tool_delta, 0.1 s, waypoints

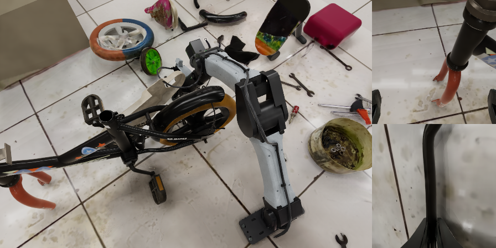R -41 684 427, -62 78 -11, 71 61 35, 9. L -406 398 -19, -37 54 75, 89 0 45, 98. Camera 702, 0 91 42, 100 0 0

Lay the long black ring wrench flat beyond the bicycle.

R501495491500501498518 L500500500
